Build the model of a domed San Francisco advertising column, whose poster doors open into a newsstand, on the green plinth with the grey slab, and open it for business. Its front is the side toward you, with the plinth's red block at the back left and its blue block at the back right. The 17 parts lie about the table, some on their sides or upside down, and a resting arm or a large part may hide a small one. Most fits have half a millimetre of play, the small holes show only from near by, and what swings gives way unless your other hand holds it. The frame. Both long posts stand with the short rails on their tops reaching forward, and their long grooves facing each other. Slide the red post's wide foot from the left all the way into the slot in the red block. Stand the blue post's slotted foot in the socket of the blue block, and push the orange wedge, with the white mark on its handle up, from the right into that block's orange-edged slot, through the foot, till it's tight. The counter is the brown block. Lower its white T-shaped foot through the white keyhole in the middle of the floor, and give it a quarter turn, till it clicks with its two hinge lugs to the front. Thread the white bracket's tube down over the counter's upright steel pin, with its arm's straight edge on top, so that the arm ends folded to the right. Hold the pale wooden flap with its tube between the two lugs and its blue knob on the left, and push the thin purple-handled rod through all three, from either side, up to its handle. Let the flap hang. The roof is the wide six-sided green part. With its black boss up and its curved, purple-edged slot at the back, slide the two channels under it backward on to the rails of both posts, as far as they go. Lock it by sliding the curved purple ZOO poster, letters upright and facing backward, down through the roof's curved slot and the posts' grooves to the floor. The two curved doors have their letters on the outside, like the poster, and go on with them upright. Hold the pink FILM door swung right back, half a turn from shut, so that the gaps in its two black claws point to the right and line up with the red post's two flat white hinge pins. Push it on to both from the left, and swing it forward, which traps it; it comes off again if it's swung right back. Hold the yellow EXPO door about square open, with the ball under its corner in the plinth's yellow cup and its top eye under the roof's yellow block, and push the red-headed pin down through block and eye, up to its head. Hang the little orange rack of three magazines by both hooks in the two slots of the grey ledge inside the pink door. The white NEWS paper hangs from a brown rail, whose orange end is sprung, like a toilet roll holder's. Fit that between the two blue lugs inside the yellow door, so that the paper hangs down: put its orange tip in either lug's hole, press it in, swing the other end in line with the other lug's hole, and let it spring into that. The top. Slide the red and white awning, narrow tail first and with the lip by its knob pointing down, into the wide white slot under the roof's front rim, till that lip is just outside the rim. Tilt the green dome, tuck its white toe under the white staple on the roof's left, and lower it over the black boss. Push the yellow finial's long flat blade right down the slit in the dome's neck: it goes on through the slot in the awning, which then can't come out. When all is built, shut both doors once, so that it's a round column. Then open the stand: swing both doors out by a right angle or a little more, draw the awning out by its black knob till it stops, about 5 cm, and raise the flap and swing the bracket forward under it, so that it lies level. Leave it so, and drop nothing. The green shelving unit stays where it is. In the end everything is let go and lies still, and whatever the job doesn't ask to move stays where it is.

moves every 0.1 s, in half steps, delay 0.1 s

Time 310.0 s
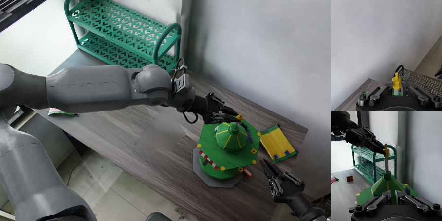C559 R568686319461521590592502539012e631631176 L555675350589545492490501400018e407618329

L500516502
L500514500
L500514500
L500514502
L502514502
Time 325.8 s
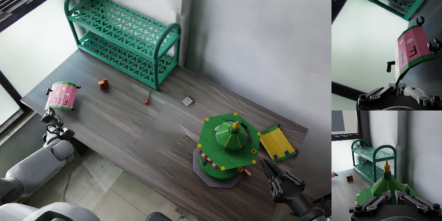C559 R567687318459520589591501542012e631631176 L370752409464527589547588492005e386670281

R487568456500482502500 L557488501489520492495
R493548469500488502500 L541490502493514495495
R493552471498488502500 L540492500493514495495
R484556466502484502500 L548492498491518491495
R486572462500482500500 L557488501491520491495
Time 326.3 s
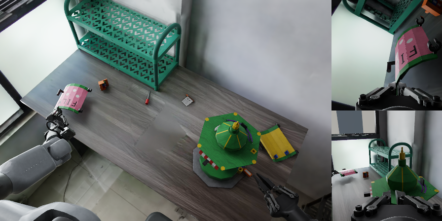C559 R564698310448517584585502553012e631633177 L381751409478536591550584479005e381662282

R487552472498488500500 L539490502493514495495
R496554486498492500500 L538492500491514495495
R494564491500490502500 L548492498489518494495
R496584488500490502500e504544538 L559488501491522491495
R494558491498494500500e499536518 L538492500493514493495
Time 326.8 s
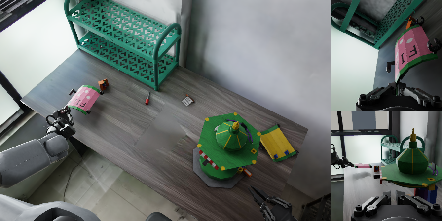C559 R564712305439516578579502561012e632637183 L393749409494545589551578464005e378651285

R501556504 L536494498493514495495
R507560517 L550492498491518495495e496472511
R509574521 L559490499489520494495
R502552514 L539490502493514495495
R505548521e491544522 L537492502495516497495
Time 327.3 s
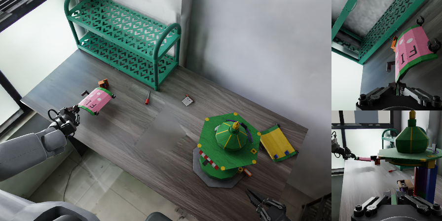C559 R566728307438517577578502562012e632647192 L405747409511552585548572450005e377643289

R516550534e488554528 L548494496491520497495
R521560543 L557490499491522497495
R511540531 L541490502495514497495
R510536535 L538494500494516499495
R519540545e481552531 L548494496492522499495
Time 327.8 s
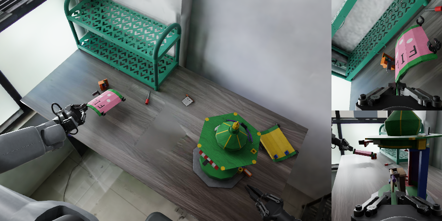C559 R570738314438517577578502562012e630655199 L415746408523557579542567439005e378639292

R523546553e475562534 L557486503494524499495
R514532538 L536492500496514499495
R512534537 L536492500496514499495
R518540546 L548494496494520499495
R523548555e463562545 L555488501494524499495
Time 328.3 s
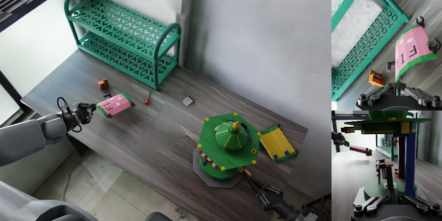C559 R575748324438517577578503562012e626665206 L426745407537561570532562429005e379636295

R513532541e468554525 L535492502496516501495
R503514518 L541492502494518503495
R497504505 L562492498492528501495
L557486503494524501495
L551492502495522505495
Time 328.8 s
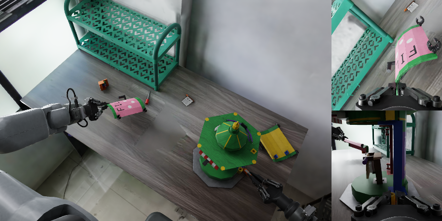C559 R578753330438517577578502562012e622673210 L441742406551565556515558420005e383630304

Re490518489 L562492498495526507495
Re490520485 L559488501497524505495
L554494497497524507495
L558498495496528511495
L554492497497524509495
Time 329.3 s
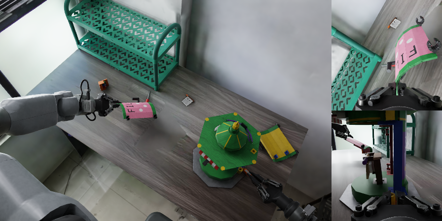C559 R578753330438516577578502562012e620675209 L457741405558571541492555417005e391623315

L553492500499522508495
Re491514491 L560496494498528511495
Re490516489 L559492499497524509495
L555490501500522510495
L560496494500526514495
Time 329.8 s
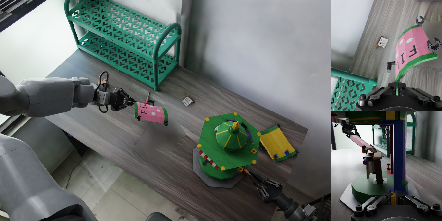C559 R578753330438517577578502562012e620677207 L470739404559576528471552419005e402617325

L559492499500522510495
L559490499502520512495
Re493512493 L560494496503524518495
Re491514491 L560492496502522514495
L559490499504520514495
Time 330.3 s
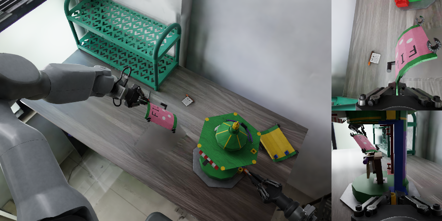C559 R578753330438517577578502563012e619677207 L487736403554582517449548429005e414612333

L556496497505520521495
L556492497506518515495
L562490496506520515495
L560494496507520521495
Re491512493 L560490496506518515495
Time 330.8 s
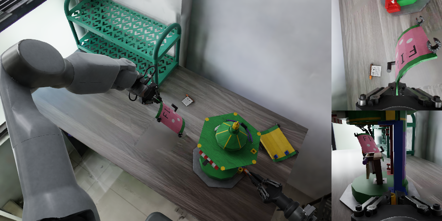C559 R578753330438517577578502562012e618678206 L498736403543589514432542440005e427607338

Re491514491 L556492497506516515495
L556494497508518523495
L558490497507516517495
L557490501511514518495
L557496501514512524495
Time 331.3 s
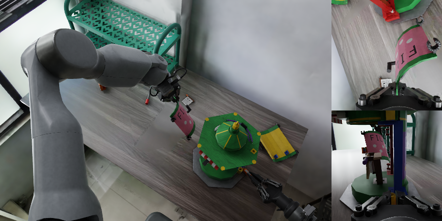C559 R578753330438517577578502562012e617680205 L512734403528595516417532454005e446602342

L560492494509512517495e563494504
L554492495511510518495e563496502
Re491512493 L555494503516510526495
Re491514493 L562492492511510518495
L555492499513508518495
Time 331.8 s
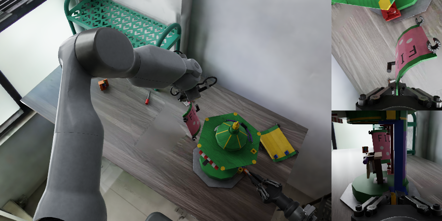C559 R578753330438517577578502563012e617681204 L528731401513596524408521466005e465600341

L553496504518506525495
L552496494513508516495
L540496498510506513495
L531494505513504518495
L552494496513508518495e555524491
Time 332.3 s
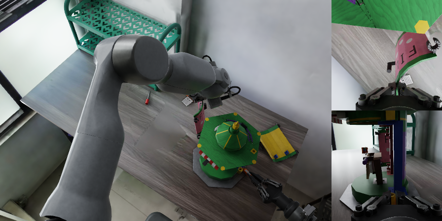C559 R578753330438517577578502562012e616682204 L536730402499594535405510471005e480600339

Re491510495 L544496499511506516495e540530496
Re491512495 L536498500508502513495
L536496500508504511495
L527496502507504507495
L518498499505502505495e503522504
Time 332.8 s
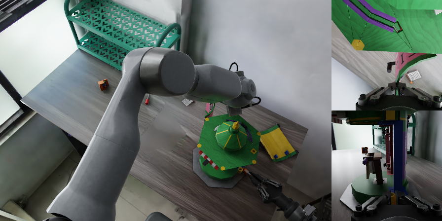C559 R578753330438517577578502562012e615683203 L546729401489590543403499476005e492605336

L514498496e491524509
L516500489500500500495
L515498492502500502495
L515498492
L513500494502500502495e495522507
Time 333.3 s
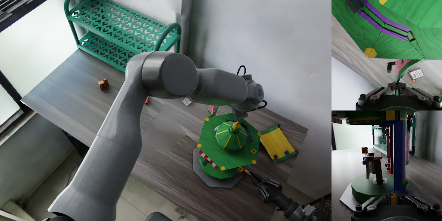C559 R578753330438517577578502562012e615683203 L550728400487588545403497477005e493608337

Re491510497 L506500497e489520510
Re491510497 L501504496
hold
hold
hold
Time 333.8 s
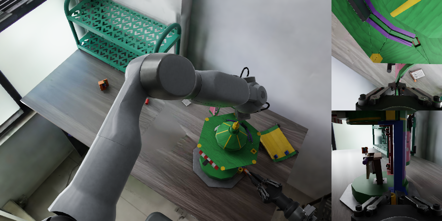C559 R578753330438517577578502562012e614684202 L551728399486588546403497477005e492610337

hold
L503500495498504500495
L509498491498508500495
L507498493498506498495
L504496497e485508508
Le487510508
L503502495
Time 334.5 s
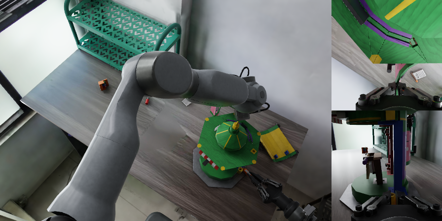C559 R578753330438517577578502562012e614684202 L551727399488588545402497480005e491610338

L501504496
hold
hold
hold
L502502498
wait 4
L506500497502502502495
L507500493
L509500491
L507500491e489516508
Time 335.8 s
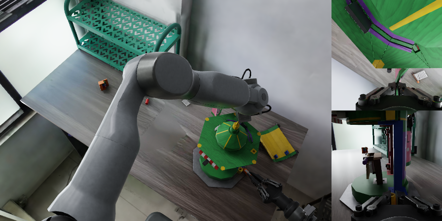C559 R578753330438517577578502562012e614684202 L553728397488588546402497481005e491611338

L508502489e485518508
L506504489
L507502491
L507502491
L505500493e493510505
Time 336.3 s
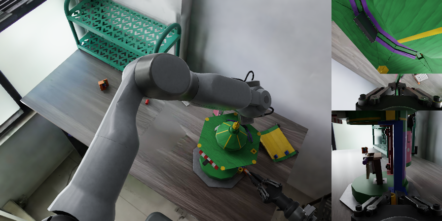C559 R578753330438517577578502562012e614684202 L554728395488588546402497480005e490613339

L503502495e491510506
L501502496
L501502496
L501502496
L501502496
L501502496
hold
hold
hold
L500500500
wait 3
L490500504500490500496
L481500507500482500496
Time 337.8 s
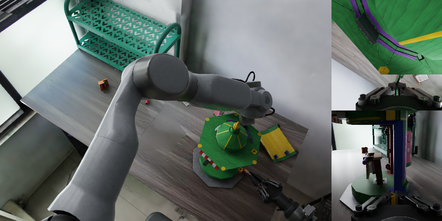C559 R578753330438517577578502562012e614684202 L554728395487588545403497478005e489615340

L479500507502478500496
L477498508502476500496
L477500506500476500496e497524505
L477500506500476500496e495528505
L476500504500476500496
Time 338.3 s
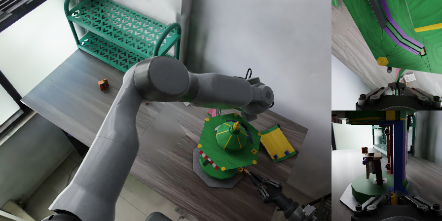C559 R578753330438517577578502562012e614684202 L549728396478588542409497458005e490618340

L476498504502476500496
L476498504502476500496
L478498502502476502496
L478498500502476502496
L478500500500476500496
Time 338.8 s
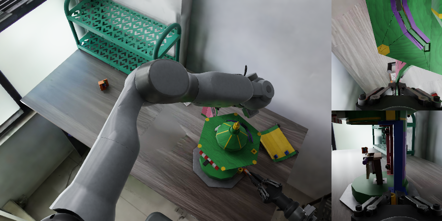C559 R578753330438517577578502562012e614684202 L543727396470588537419498441005e490621340

L478500500500478500496
L482498499502480500496
L486498498502484500496
L486498498500486502496
L486498498500484502496
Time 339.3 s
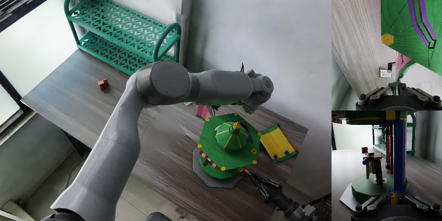C559 R578753330438517577578502562012e614684202 L538727395464588531432498427005e491622340

L486498498502482500496
L490498500502490500496
L496500503
Le508492497
Le508492497
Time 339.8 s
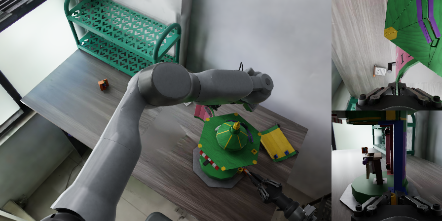C559 R578753330438517577578502562012e614684202 L537728395462588528438498422005e492623339

hold
hold
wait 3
L500498500500500500520
L500498500500500500520
L500498502500500500516
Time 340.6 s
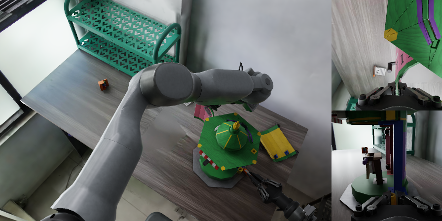C559 R578753330438517577578502562012e614684202 L537728395462588528437498422019e492622339

L499498504
L499498504
L497496505
L497498505
L498498502
L498498502
L499498504
L499498504
L498498502
L498498502
hold
L498498502
L498498502
L498498502
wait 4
L487500496
L476500492
L471500486
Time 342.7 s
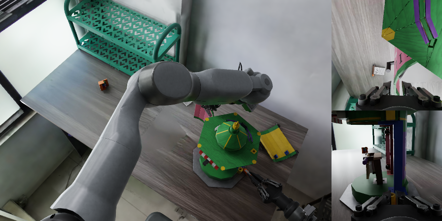C559 R578753330438517577578502562012e614684202 L535727394462588528438498422023e491621340

L473500484
L475500482
L475500482e486474502
L476502479e492470499
L476500479
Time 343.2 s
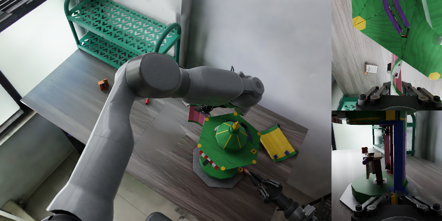C559 R578753330438517577578502562012e614684202 L529727390462588528438498422023e485616341

L478502477
L481496485
L484496488
L491500493
L493500493
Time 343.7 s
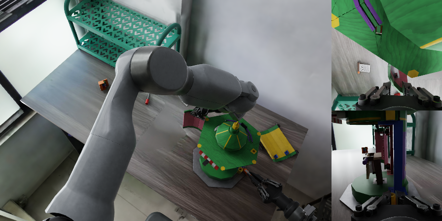C559 R578753330438517577578502562012e614684202 L524727386462588528438498422023e488606338

L492500491
L492498487
L492500487
L494500491
L495502495
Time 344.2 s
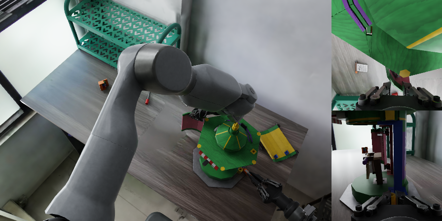C559 R578753330438517577578502562012e614684202 L523727384462588528438499422023e490602336

L497502496
L499504496
L500504498
hold
hold
L500504498
L500502498
L499502496
L500502498
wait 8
L499480504
L499456508
L488432528502502500540
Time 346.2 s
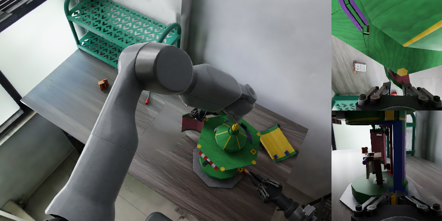C559 R578753330438517577578502562012e614684202 L522725383462588528437497422023e490600336

L475424547502502500540
L451462548502504500529
L442500542502508500510
L434524531500508500500
L463512520
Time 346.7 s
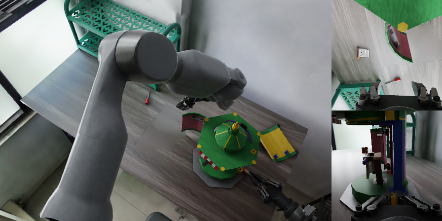C559 R578753330438517577578502562012e614684202 L513718392463588530433498426063e482593336

L461512521500504500500e482496503
L454516530500508500500e476496504
L433518537500508502500
L459508525
L461510521502504500500
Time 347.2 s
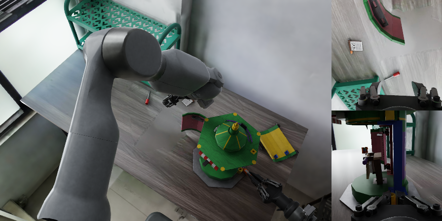C559 R578753330438517577578502562012e614684202 L500723398464588532429496430063e474594338

L454516530502508498500
L433522535500506500500
L461510522
L463512522500504500500
L452516532502508500500e480502503
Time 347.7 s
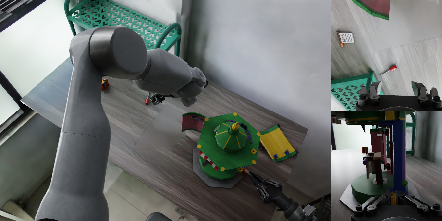C559 R578753330438517577578502562012e614684202 L491727404467588534425497434063e468595340

L429524536502508502500e472506504
L457512521
L458514519500504500500
L454518530500508500500
L431524535500506500500
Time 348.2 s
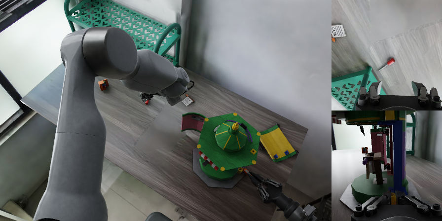C559 R578753330438517577578502562012e614684202 L479732410469588537420497440063e463597341

L457512523
L459510525502504500500
L454516532500508500500
L431524535500506502500
L455512525
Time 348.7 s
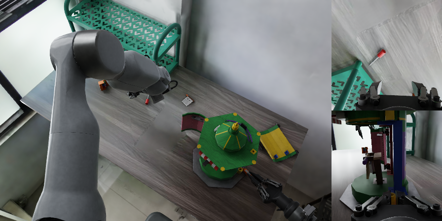C559 R578753330438517577578502562012e614684202 L467737416471588538416496446063e457600342

L459512525502504500500
L453516534502508500500
L427522536500508502500
L455512523
L457510525502504500500
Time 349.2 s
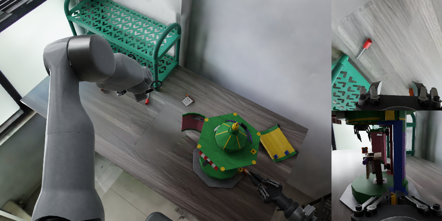C559 R578753330438517577578502562012e614684202 L453743423473588540413495451063e451606343

L454516532502508500500
L429522536500506502500
L455512525
L458510529502504500500e474522500
L453516534502508500500e470530501
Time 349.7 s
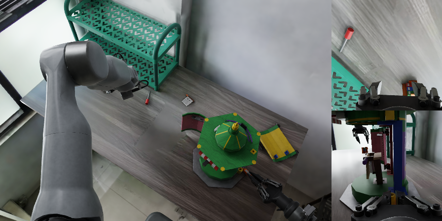C559 R578753330438517577578502562012e614684202 L444747429476588541410495458063e447611344

L434520533502506500500
L457510525
L465506524502504502500
L469508523
L465508520502502500500
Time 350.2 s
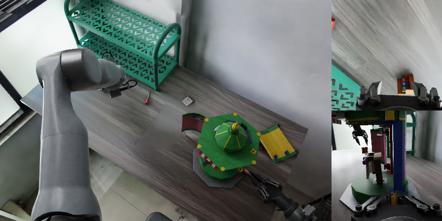C559 R578753330438517577578502562012e614684202 L434751434478588543408495462063e443616344

L470504517502502500500
L476502514
L480502513500502500500
L482502513
L482500513502502502500
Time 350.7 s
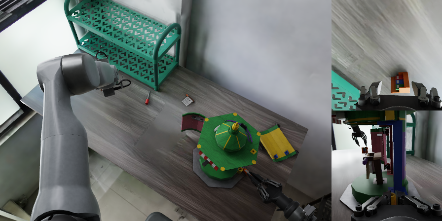C559 R578753330438517577578502562012e614684202 L429753437479588543407495464063e442620345

L484500511
L483500509
L487498508
L493496505
L497496505
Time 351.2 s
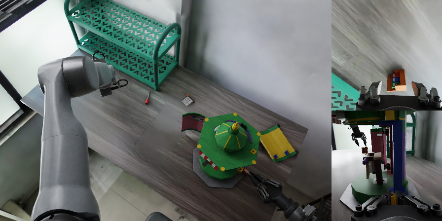C559 R578753330438517577578502562012e614684202 L426754438479588543407495465063e441622345

L497496505
L497496505
L497496505
L497496505
hold
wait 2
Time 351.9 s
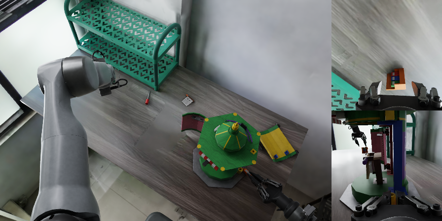C559 R578753330438517577578502562012e614684202 L425754438479587544407495464063e442624345

hold
L496520513500496498500
L494538523500490498500
L492542524500490500500
L498530525500492500500
L497518519
L498514514
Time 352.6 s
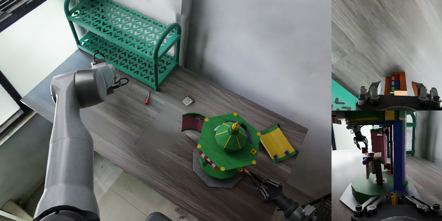C559 R578753330438517577578502562012e614684202 L424762443477588541409496458063e444635345

L498516511
L499516508500498502500
L499514508
L504514510
L499514508
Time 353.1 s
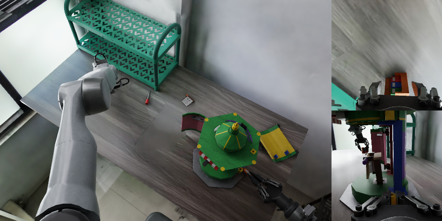C559 R578753330438517577578502562012e614684202 L423765445476588541410495457063e446642344

L499512508
L501506504
hold
L504500501
L504500499
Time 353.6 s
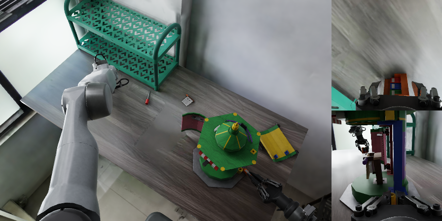C559 R578753330438517577578502562012e614684202 L422767446475588541410495457063e446646343

L504502499
L504502499
L504500501
L504500501
L504502499
L504502499
L504502497
L504504497
L504502499
hold
L504502499
L504502497
L504502497
L504502499
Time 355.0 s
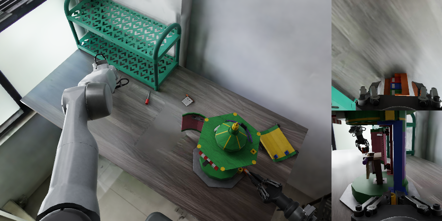C559 R578753330438517577578502562012e614684202 L422767446475588541410495457063e447646343

L504500501
L504500501
hold
hold
L502500500502500498460
L500500500500500500460
